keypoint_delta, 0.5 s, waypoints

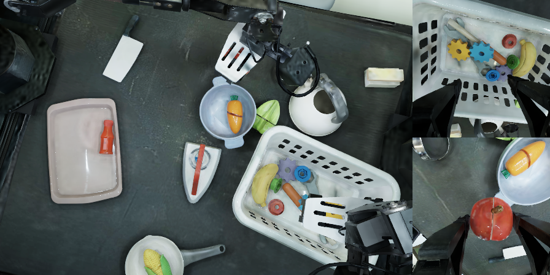R 69 633 253, -2 100 1, -58 0 -81, 51. L 223 607 -32, 0 100 0, -98 0 17, 59. Camera 753, 1 99 16, 100 -1 0

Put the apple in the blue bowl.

R494487490502498496511500501 L500500500496501501505501500
